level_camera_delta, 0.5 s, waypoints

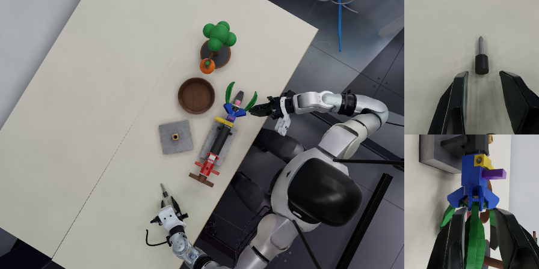R 169 981 108, -89 44 -12, -46 -86 21, 26. L -116 1059 -195, -31 60 73, 91 -2 41, 26. Camera 1083, 0 100 4, 100 0 0

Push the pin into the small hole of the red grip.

R500500500500500500501 L490516517503500504501
